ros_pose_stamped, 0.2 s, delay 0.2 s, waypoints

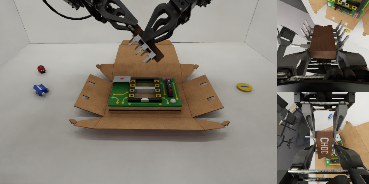R 293 -23 182, -24 76 -61, 87 -11 -48, 67. L 311 22 210, -32 -87 -38, 88 -11 -47, 52. Camera -110 -3 320, 80 2 -60, 2 -100 -1
right_pose: {position: {x: 0.2929, y: -0.0229, z: 0.1818}, orientation: {x: -0.733, y: -0.516, z: -0.134, w: 0.421}}
right_gripper: {position: 0.0668}
left_pose: {position: {x: 0.3110, y: 0.0218, z: 0.2104}, orientation: {x: 0.531, y: 0.640, z: -0.523, w: 0.188}}
left_gripper: {position: 0.0519}

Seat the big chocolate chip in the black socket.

right_pose: {position: {x: 0.2888, y: -0.0228, z: 0.1771}, orientation: {x: -0.733, y: -0.516, z: -0.131, w: 0.423}}
right_gripper: {position: 0.0548}
left_pose: {position: {x: 0.3139, y: 0.0229, z: 0.2118}, orientation: {x: 0.527, y: 0.640, z: -0.523, w: 0.197}}
left_gripper: {position: 0.0305}
